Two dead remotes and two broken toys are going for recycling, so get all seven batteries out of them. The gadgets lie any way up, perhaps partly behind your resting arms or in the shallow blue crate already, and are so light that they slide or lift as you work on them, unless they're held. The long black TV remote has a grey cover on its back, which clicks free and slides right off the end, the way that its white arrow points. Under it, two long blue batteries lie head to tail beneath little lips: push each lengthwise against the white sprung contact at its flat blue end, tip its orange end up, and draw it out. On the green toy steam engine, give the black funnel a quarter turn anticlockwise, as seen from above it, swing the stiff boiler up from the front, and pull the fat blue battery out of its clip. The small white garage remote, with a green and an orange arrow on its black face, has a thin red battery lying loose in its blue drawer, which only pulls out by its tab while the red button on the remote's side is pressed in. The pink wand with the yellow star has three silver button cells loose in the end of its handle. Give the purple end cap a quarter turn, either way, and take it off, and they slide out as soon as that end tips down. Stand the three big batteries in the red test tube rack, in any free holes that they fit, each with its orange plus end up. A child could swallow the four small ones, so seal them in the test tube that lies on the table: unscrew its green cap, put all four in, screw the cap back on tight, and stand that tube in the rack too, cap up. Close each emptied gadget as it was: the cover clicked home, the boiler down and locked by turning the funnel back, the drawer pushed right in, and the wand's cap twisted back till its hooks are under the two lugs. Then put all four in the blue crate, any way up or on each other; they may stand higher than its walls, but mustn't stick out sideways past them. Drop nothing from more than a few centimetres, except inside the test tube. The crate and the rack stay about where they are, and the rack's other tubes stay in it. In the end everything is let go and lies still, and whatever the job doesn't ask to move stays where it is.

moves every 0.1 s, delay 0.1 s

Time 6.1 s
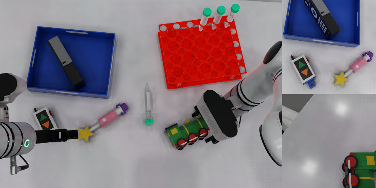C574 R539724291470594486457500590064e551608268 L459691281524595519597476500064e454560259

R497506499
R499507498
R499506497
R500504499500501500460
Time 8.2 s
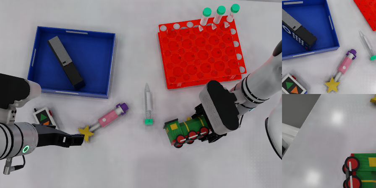C574 R536712289461591483474507596051e551602269 L465688282534591521585479452064e450561260

R478474498489517507490 L521488502521541498500
R477475498489516506490 L522488502522540498500
R475475498488515506490 L522487502524539498500
R474475497488515506490 L522486503526538499500
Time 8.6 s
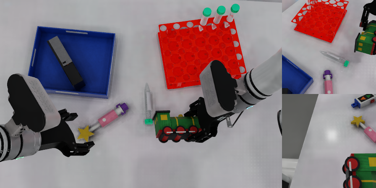C574 R527703287450584479497523597051e553599270 L474683283550583524539503408064e444562260

R475475497487515506490 L521487503528536499500e492509504
R475475497486515506490 L521487503529536499500e493511505
R476475498487514506490 L520490502530534500500
R477475497486514506490 L520490502532534500500
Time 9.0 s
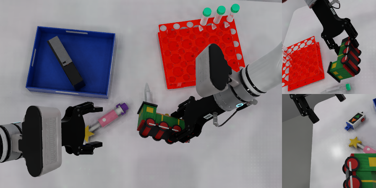C574 R517694285438575476515542590051e554597270 L483677284565571526485545412064e439566262

R479476497486513505490 L517494503531529500500
R481477498487511505490 L515496503530526500500
R487482499491507504490 L509500502520517500500
R491487500495505503490 L505501501512510500500
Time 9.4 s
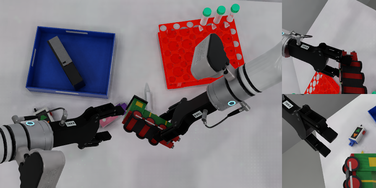C574 R510686284430567473526558577051e555596270 L490675285575561527458575449064e435571264

R496493501497502501490 L502501500506504500500
R498496501
R499498501
hold
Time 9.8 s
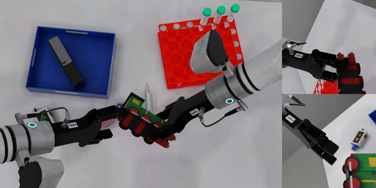C574 R509685284429565473527560575051e555596270 L490675285576559527456577455064e435573264

R500498500
R500498500
hold
hold
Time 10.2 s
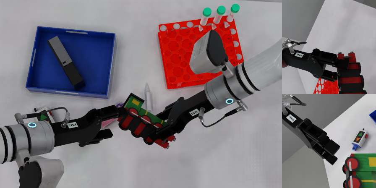C574 R509685284429565473526560575051e555596270 L490675285576559528456577454064e434573264

hold
L502501501
L504503502
L508508503
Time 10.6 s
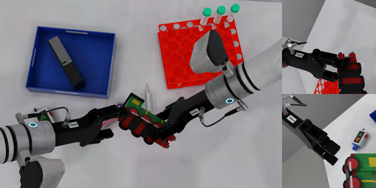C574 R509685284429565473526560575051e555596270 L491675285576559528457578454064e435574265

L510511504500499501500
L508509503
L506507502
L505507502
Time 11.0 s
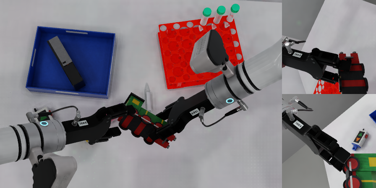C574 R509685284429565473526560575051e555596270 L495679287575559528457577454064e437576266

L505506502
L505506502
L504505502
L504505502
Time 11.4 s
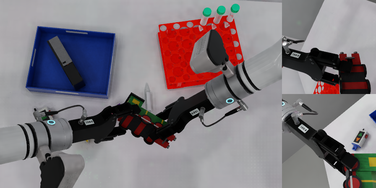C574 R509685284429565473526560575051e555596270 L497680288575559528457577454064e439578267

L504505502
L502504501500500501460
L500502500500500501460
L500501500500500501460
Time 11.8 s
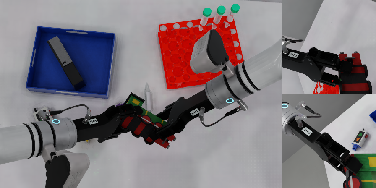C574 R509685284429565473526560575051e555596270 L498682288575559529457577454048e440579268

L500501500500501501460
L500500500500501500460
L499500500500501500460
hold
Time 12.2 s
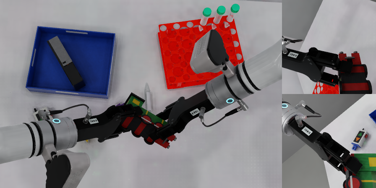C574 R509685284429565473527560575051e555596270 L498682288575560528456577454048e440579268

hold
hold
hold
R500500500500500500514
R500500500500500500513
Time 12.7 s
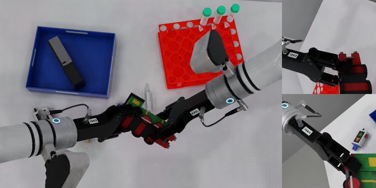C574 R509685284429565473526560575052e555596270 L498682288575560528456577454048e440579268

R500500500500500500511
L502499501
L502499501
hold
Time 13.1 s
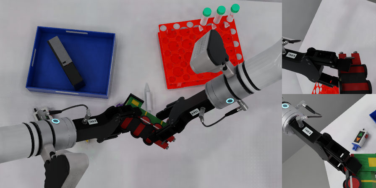C574 R509685284429565473526560575062e556596270 L498682288575560528456577454048e440579268

hold
R504497502
R507493503
R517486506
R525480509
R524480508502510503467 L502490493518511501490
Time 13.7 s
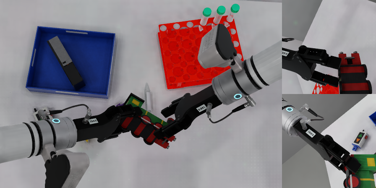C574 R514679286429565472526560575062e558593271 L498682288575560528456577454048e439580268

R519483505504519507467 L504480486536522501490
R515482496503523509478 L504477482540522501490
R513479492503523510494 L503477482542521501490
R513479485502523511500 L504476481542519502490
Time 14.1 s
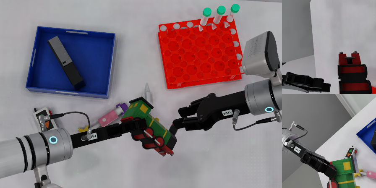C574 R521672285418557498539559570030e566584270 L500673282584544532448583522048e433584267

R513479482502523511500 L504477481543517502490
R514479479501523512500 L504476481544514502490
R513479480501522513500 L504477481545512502490
R513481482501522514500 L505477480545510503490
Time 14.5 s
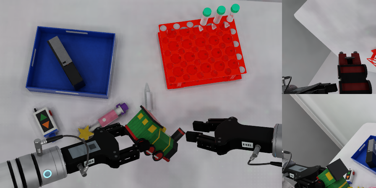C574 R526663277413541526548563561030e580585268 L502663275590525535457543580048e426593266

R513482484501521514500 L505477480545509504490e490525496
R510487489500520514500 L505477482542506503490e491524495
R506490492500518514500 L505479483540504503490
R503496495499513510500 L503486487527502502490
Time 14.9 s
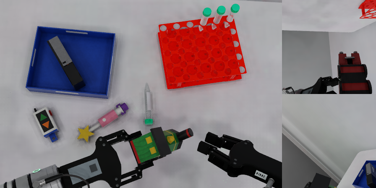C574 R529657273417523551550570551030e594597266 L504654268593507536466479592048e422601264

R501499497499508507500 L502491491515501500490
R499499499500503503500 L501495496507500500490
R500500499 L501498498
hold
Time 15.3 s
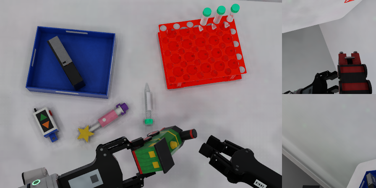C574 R530657272419519556549573547030e598606263 L505651266593503537466467588048e420605263

hold
hold
R497501501
R495502502500500501500
R490504506499500502500
